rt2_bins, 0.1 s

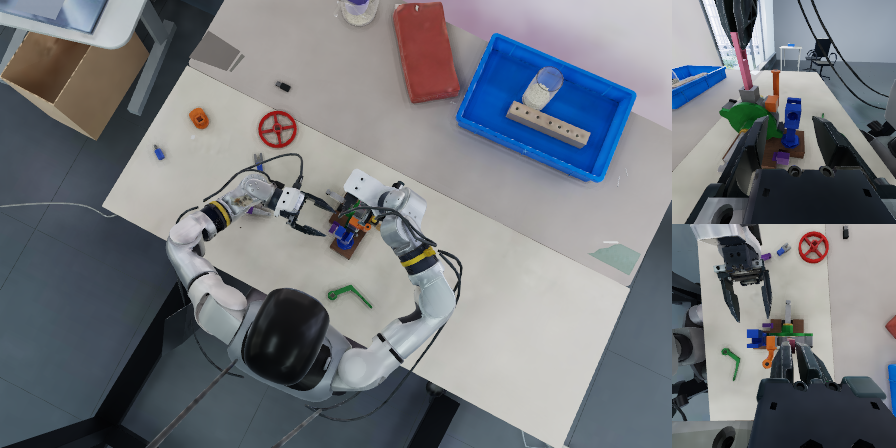R 321 -16 195, 6 47 -88, 99 -13 0, 6. L 260 45 126, 1 -99 -13, -100 -1 0, 49. Camera 49 -72 1468, 16 7 -98, 40 -91 0

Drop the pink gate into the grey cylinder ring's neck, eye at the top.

0 128 128 128 128 128 128 255 128 128 128 128 128 128 100
